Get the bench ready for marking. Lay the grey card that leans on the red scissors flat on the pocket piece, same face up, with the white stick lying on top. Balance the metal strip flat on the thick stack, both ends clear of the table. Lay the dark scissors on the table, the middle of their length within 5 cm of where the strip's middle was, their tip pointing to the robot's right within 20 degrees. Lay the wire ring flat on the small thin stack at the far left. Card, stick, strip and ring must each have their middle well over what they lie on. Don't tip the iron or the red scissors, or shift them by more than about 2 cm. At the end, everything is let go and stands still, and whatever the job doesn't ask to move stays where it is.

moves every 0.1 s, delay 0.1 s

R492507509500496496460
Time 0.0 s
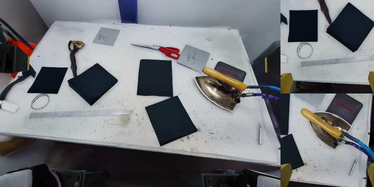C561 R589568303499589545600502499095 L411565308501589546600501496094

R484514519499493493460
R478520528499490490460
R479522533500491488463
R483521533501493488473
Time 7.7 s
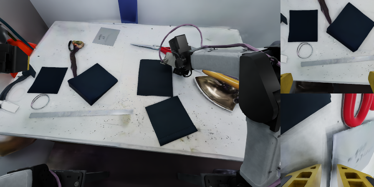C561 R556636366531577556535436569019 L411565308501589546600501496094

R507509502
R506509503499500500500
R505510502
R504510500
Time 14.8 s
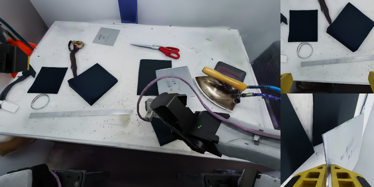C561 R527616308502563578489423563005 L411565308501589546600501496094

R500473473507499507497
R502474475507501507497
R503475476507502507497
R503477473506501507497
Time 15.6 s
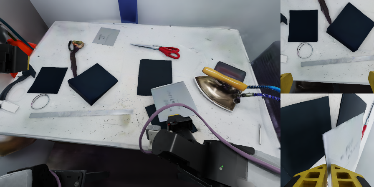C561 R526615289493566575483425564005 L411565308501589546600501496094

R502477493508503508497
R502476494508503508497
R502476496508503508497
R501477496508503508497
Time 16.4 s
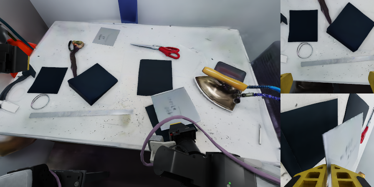C561 R526615282491566574480426564004 L411565308501589546600501496094

R500477505508504509498
R499477506508504509498
R499477506508504509498
R499477506508504508498
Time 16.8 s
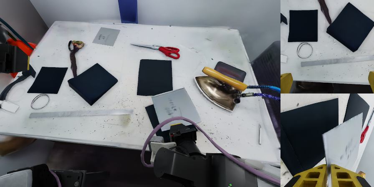C561 R527614282491566575482425564004 L411565308501589546600501496094

R499479505507503507498
R498485504505502505498
R498490503503501503498
R497494502502501502498
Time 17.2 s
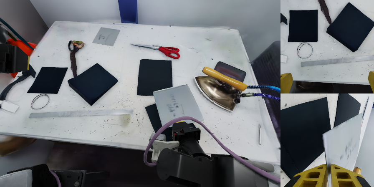C561 R527610283490561578487421560004 L411565308501589546600501496094

R496495501
R496496501
R496497500
R498500500
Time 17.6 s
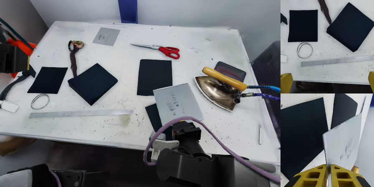C561 R527609283490560579488420559004 L411565308501589546600501496094

hold
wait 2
R500512492500499500506
R502524485
R503535486
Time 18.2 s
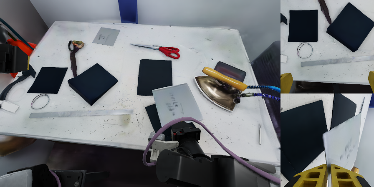C561 R525610282487560579489420559004 L411565308501589546600501496094

R508541493
R507537500499503499500
R504532501
R502521501
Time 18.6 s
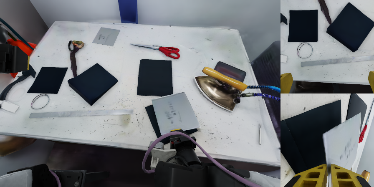C561 R526621279489561578487421560004 L411565308501589546600501496094

R503518501496501501500
R504516501493501500500
R505521499490500498500
R505524497489499496500
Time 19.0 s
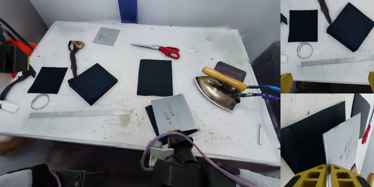C561 R526624280489563577490422562004 L411565308501589546600501496094

R505522496490498496500
R504520495491498497500
R504518495491498497500
R505520495491498496500
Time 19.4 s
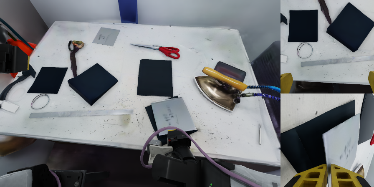C561 R525628280489568573490426567004 L411565308501589546600501496094

R506518496492498496500
R506516496492498496500
R506516495492497496500
R507516494493497495500
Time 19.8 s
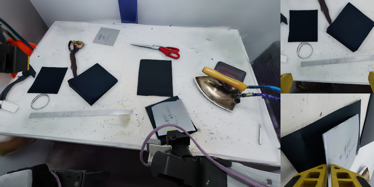C561 R525629281490570571491428569004 L411565308501589546600501496094

R507516493493497495500
R507516493493497495514
R507515493493497495513
R508514494494497495508
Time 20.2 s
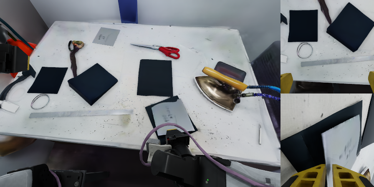C561 R525631280489571570490430570016 L411565308501589546600501496094

R508512495495498495500
R508510495496498496500
R507508497497499496500
R505504498499499497500
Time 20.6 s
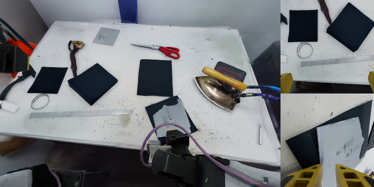C561 R526633279490574567488432573016 L411565308501589546600501496094

R503501499
hold
hold
hold
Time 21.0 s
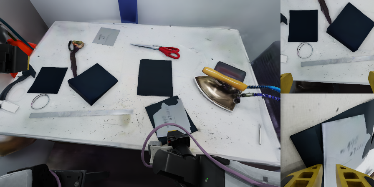C561 R527634279491575566486433573016 L411565308501589546600501496094

hold
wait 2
R501494495
R502489489
R502480486
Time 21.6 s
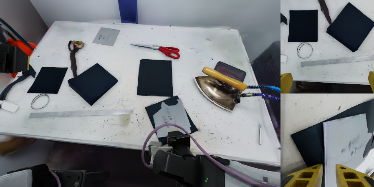C561 R528634277492575565484434574016 L411565308501589546600501496094

R500470489501502503500
R504463499500507505509
R509461506500511506509
R522472516497517506505
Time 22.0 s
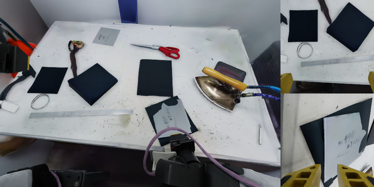C561 R528625275490575565487434574025 L411565308501589546600501496094

R532483523495521507500
R525491517495516505500
R522494514494515507500
R522497514493515509500
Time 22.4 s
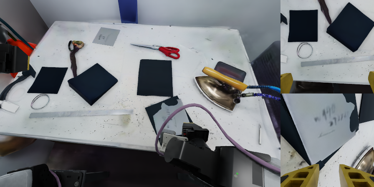C561 R539622281501577563504437577025 L411565308501589546600501496094

R529497519493520512500
R531496519494520513500
R531499515494519513500
R532501512494518513500
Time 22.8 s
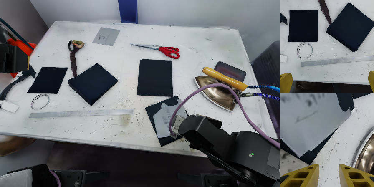C561 R551621288508581558532443575025 L411565308501589546600501496094

R533502509494518513500
R532501507495517514500
R532501505496517514500
R531501504497517514500
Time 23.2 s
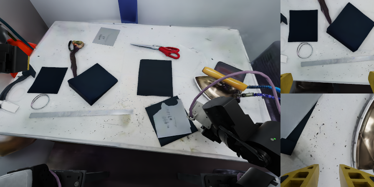C561 R565622291513585552557451566025 L411565308501589546600501496094

R531501501498517514500
R530501500500517515500
R530501497501517515500
R530501497501516515500
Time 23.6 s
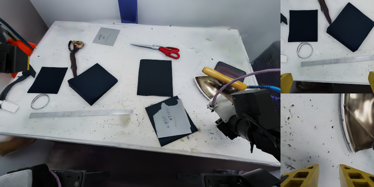C561 R579622290515587547578460549025 L411565308501589546600501496094

R528500495503516515500
R527500494504516514500
R523500493506515514500
R522499493506516514500
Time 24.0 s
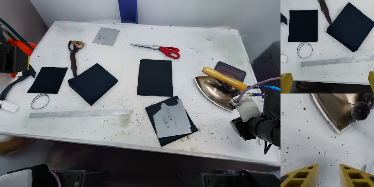C561 R592623286516588545592469526025 L411565308501589546600501496094

R521499492507516514500
R521499491508516513500
R521499488509516513500
R521499487510515511500
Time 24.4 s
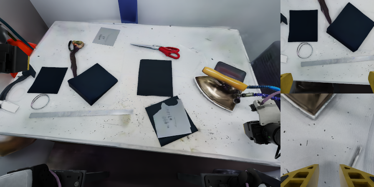C561 R602625281518588545598480501025 L411565308501589546600501496094

R512498493509509509500
R508497496508505507500
R507496498508503506500
R509497496508505505500
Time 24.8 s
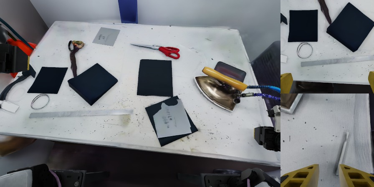C561 R607625276518586547598487485025 L411565308501589546600501496094

R508498497507504505500
R503498500506501504500
R503497502506500503500
R503496502506500502500
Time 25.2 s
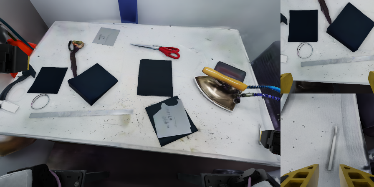C561 R611625273520585548597490477025 L411565308501589546600501496094

R504496502506501502500
R504497501506501503500
R504497502505501503500
R503497503505500502500
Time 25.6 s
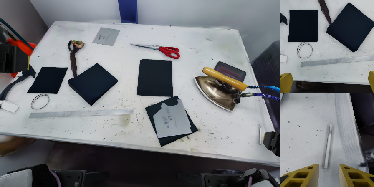C561 R613625271520585549596493472025 L411565308501589546600501496094

R501495506505498501500
R500494507505498500500
R500494507505497499500
R500493507505498499500
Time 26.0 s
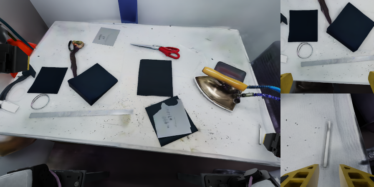C561 R613626271518586548596496471025 L411565308501589546600501496094

R500493507505498499500
R501494506504498499500
R501495504503499499500
R502497503
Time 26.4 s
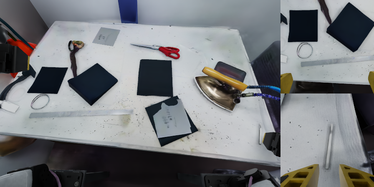C561 R612626272517584551596497473025 L411565308501589546600501496094

R502497502
R502498501
R502498501
R501499500
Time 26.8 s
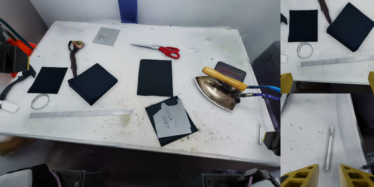C561 R612625273518584552596496473025 L411565308501589546600501496094

hold
R501502500
R500505499
R500507499501500500500
R499510498
R498513497
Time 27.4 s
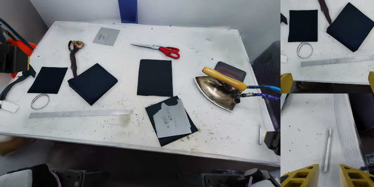C561 R613626273519583553596496472025 L411565308501589546600501496094

R497512498
R497513498501499500500
R497513498
R497512498
